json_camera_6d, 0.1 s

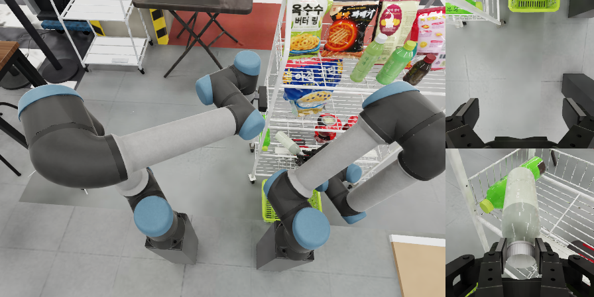R 398 29 1211, -42 -25 87, 83 -48 26, 29. L 62 -97 925, -3 50 87, -7 86 -50, 85. Camera 701, 0 -51 -86
{"right": {"position": [0.398, 0.029, 1.211], "rotation": [-0.358, -0.839, -0.409, 0.835, -0.484, 0.262], "gripper": 0.029}, "left": {"position": [0.062, -0.097, 0.925], "rotation": [0.997, 0.073, -0.008, -0.068, 0.863, -0.501], "gripper": 0.085}}

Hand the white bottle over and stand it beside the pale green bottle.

{"right": {"position": [0.400, 0.033, 1.189], "rotation": [-0.499, -0.769, -0.399, 0.708, -0.627, 0.323], "gripper": 0.000}, "left": {"position": [0.063, -0.096, 0.927], "rotation": [0.997, 0.078, -0.008, -0.071, 0.862, -0.502], "gripper": 0.085}}
